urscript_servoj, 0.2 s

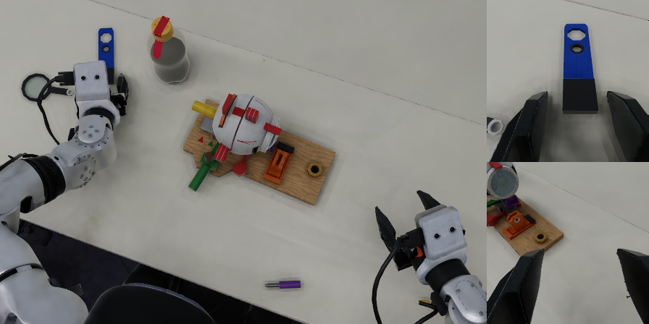R joints -26 -104 56 -14 86 -16 24, 294 -209 141, 69 58 -43, 64 -77 -1, 56. L joints -54 63 -86 15 -104 -16 40, 382 283 9, 79 32 -53, 38 -93 0, 46. Camera 84 -55 941, 24 8 -97, 31 -95 0
servoj([-0.4491, -1.8130, 0.9812, -0.2405, 1.4948, -0.2834, 0.4273]) # right
rq_move(79) # right
servoj([-0.9422, 1.0932, -1.4932, 0.2580, -1.8092, -0.2796, 0.6960]) # left
rq_move(110) # left

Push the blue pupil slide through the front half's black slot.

rq_move(78) # right
servoj([-0.8972, 1.0772, -1.4001, 0.2741, -1.7655, -0.2291, 0.6959]) # left
rq_move(147) # left
